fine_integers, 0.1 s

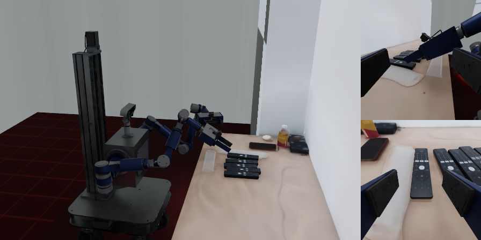R 669 -60 61, 86 -3 -50, -3 -100 1, 62. L 571 98 122, 36 -93 0, -93 -36 0, 86. Base. Camera 772 -1819 856, -20 92 -34, 98 21 0
66863,-6025,6076,27037,-374,15577,6184,57130,9807,12206,14756,-10129,14798,8600,0,0,0

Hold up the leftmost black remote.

67085,-6077,5321,27042,-368,15573,6053,57132,9812,12208,14755,-10127,14799,8600,-18,-1,-2
